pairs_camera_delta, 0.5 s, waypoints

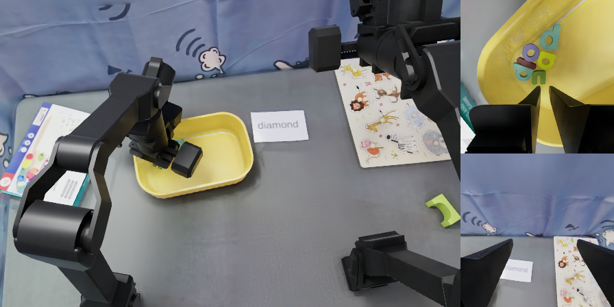R 202 -194 623, -11 -44 89, 99 -15 5, 85. L -151 16 794, -4 44 90, 91 39 -15, 12. Camera 784, 1 -38 -93

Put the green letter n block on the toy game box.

R: rotation rx=+0.1 ry=+0.0 rz=-0.1 | L: position x=-1 y=+9 z=+21 rotation rx=+0.0 ry=+0.0 rz=-1.2
